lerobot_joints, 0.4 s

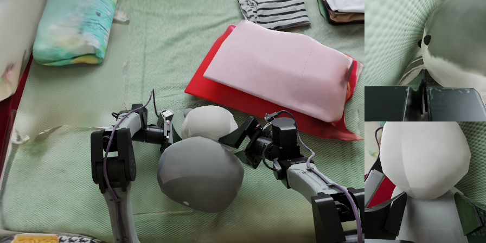R joints 11 99 46 16 -37 60, 367 -29 106, 51 71 -48, -19 -45 -87, 87. L joints 6 140 95 -56 67 -5, 390 112 39, 2 -92 -38, 31 -36 88, 0. Camera 0 -3 960, 47 13 -87, 6 -99 -12
{"right_j1.pos": 10.9, "right_j2.pos": 98.7, "right_j3.pos": 45.8, "right_j4.pos": 16.2, "right_j5.pos": -37.1, "right_j6.pos": 60.1, "right_grip.pos": 100, "left_j1.pos": 5.9, "left_j2.pos": 140.3, "left_j3.pos": 94.7, "left_j4.pos": -56.0, "left_j5.pos": 67.0, "left_j6.pos": -5.1, "left_grip.pos": 0}

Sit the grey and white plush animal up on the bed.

{"right_j1.pos": 11.2, "right_j2.pos": 98.1, "right_j3.pos": 44.8, "right_j4.pos": 19.1, "right_j5.pos": -40.4, "right_j6.pos": 59.7, "right_grip.pos": 100, "left_j1.pos": 5.2, "left_j2.pos": 135.4, "left_j3.pos": 92.3, "left_j4.pos": -54.7, "left_j5.pos": 72.5, "left_j6.pos": -4.9, "left_grip.pos": 0}
